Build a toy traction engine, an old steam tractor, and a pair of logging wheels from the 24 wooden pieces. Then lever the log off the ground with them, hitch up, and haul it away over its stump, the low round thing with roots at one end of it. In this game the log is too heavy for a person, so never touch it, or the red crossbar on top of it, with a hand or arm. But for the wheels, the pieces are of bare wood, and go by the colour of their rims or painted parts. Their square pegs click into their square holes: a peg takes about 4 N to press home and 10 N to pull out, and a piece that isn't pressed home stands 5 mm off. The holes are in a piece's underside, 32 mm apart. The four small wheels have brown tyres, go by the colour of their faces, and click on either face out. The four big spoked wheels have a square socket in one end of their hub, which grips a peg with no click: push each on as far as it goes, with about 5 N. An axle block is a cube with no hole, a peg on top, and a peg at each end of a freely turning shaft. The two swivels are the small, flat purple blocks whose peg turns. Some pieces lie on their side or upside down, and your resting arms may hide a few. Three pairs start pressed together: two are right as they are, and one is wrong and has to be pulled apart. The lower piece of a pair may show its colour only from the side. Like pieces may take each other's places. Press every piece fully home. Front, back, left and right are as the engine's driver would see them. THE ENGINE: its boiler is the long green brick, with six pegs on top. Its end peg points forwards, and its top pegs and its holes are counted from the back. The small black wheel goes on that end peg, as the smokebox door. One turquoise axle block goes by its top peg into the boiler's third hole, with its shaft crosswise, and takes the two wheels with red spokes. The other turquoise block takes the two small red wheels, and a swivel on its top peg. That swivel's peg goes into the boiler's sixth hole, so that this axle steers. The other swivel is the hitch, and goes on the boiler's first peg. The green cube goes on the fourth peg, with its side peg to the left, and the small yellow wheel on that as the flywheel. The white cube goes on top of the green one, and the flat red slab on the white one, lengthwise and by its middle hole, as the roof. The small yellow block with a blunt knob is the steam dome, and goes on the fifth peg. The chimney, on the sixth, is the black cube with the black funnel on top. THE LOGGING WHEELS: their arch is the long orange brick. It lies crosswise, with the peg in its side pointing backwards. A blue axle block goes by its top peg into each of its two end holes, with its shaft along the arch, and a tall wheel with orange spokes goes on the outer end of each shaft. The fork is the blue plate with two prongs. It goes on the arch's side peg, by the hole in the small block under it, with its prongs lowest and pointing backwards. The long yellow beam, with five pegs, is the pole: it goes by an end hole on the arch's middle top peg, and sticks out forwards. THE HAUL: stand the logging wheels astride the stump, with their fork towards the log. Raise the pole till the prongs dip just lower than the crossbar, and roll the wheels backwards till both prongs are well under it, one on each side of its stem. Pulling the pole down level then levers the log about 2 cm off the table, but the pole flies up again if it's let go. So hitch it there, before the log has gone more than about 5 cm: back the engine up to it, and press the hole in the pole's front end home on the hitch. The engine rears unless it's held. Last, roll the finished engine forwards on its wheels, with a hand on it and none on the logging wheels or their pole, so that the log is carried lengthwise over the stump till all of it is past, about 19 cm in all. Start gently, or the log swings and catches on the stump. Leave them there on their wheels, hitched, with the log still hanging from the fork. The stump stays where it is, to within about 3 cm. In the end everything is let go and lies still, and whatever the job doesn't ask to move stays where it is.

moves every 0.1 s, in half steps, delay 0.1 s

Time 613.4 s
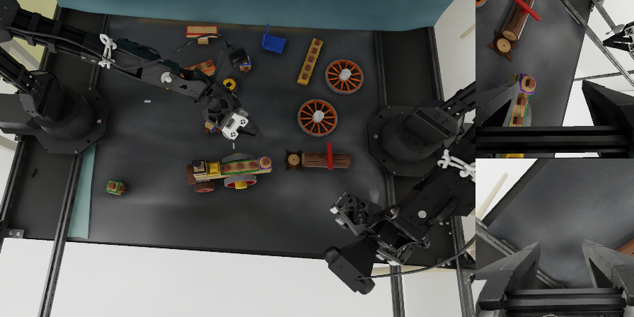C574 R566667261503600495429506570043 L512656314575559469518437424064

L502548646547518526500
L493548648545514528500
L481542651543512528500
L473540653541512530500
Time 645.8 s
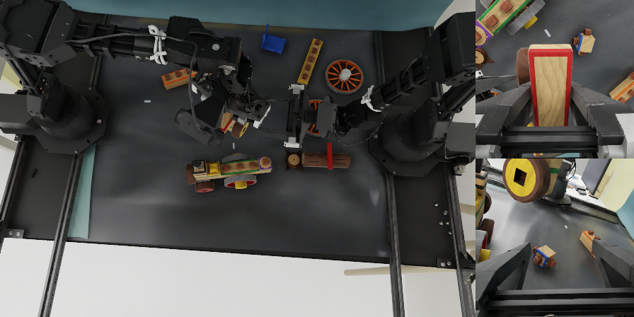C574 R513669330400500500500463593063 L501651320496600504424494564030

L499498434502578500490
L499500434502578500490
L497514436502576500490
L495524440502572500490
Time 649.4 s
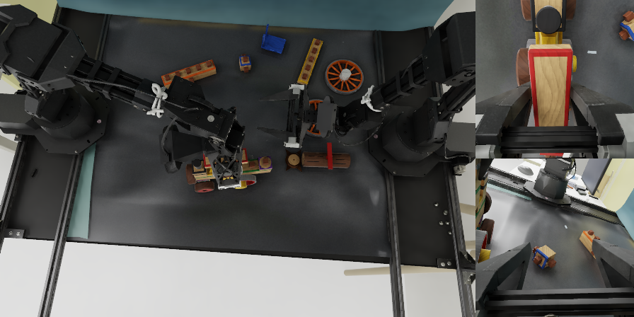C574 R513669330400500500500463593063 L500667298500600507489493599030

L500506502
hold
L500504502
hold
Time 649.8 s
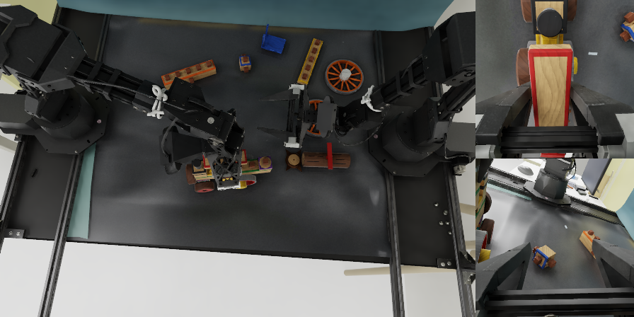C574 R513669330400500500500463593063 L500667298500600507489493599030

L500502500
L502504498
L502506500
L502510500
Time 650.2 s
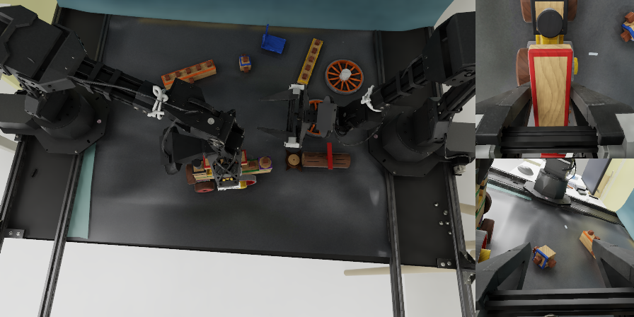C574 R513669330400500500500463593063 L500668298500600507489493599030

L500506500
hold
hold
hold
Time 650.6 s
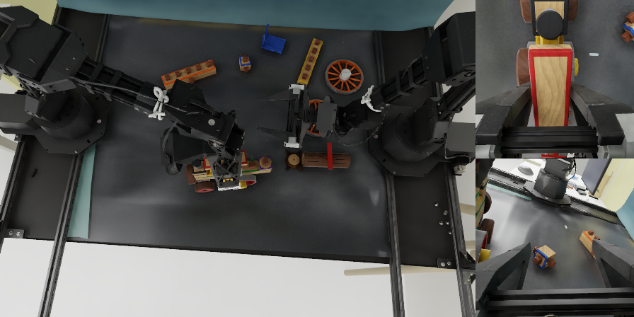C574 R513669330400500500500463593063 L500669298500600507489493599030

L500506502
L500512502
L502514502
L500518500
L500520500
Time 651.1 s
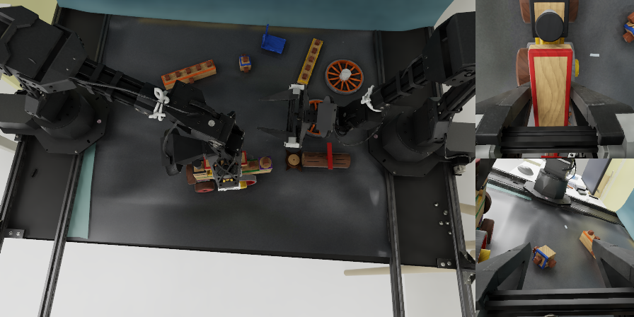C574 R513669330400500500500463593063 L500670298501600507490493599031

L500522502
L500520500500500502490
L498520500
L496520500
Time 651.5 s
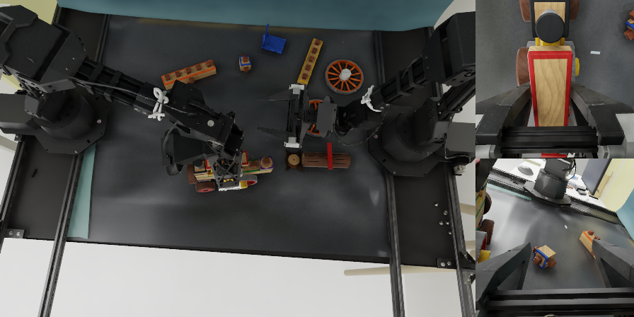C574 R513669330400500500500463593063 L501670298502600507490494599030

L496520500
L496512500
L498502500
L496496500
L498488500
L500490500
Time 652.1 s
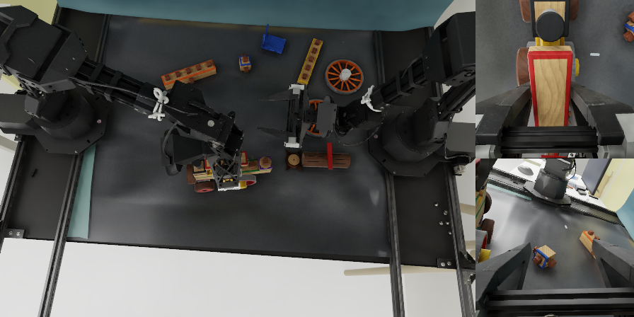C574 R513669330400500500500463593063 L500670298500600507490493599030

L504490500
L506490500
L506490500
L506492502
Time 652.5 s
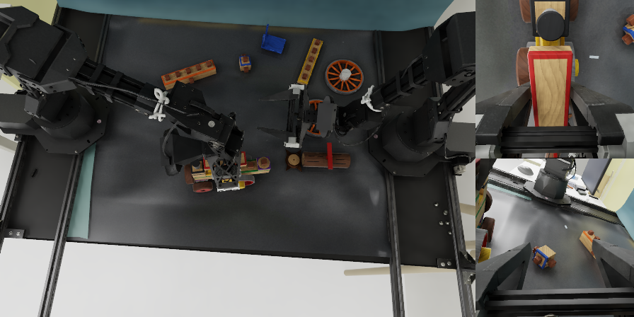C574 R513669330400500500500463593063 L499670298499600507490493599030

L506492500
L506492500
L504492500
L504494500
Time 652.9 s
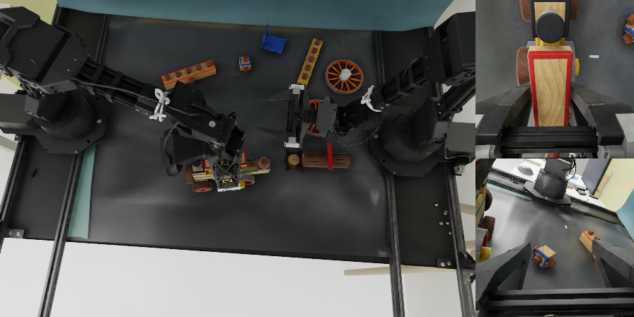C574 R513669330400500500500463593063 L500670298499600507490493599030

L502496502
L502496502
L502496502
L502496502
L502496502
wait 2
L498512502500502502490
L496526504502502506490
L494530502502504506490
L494532502504504506490
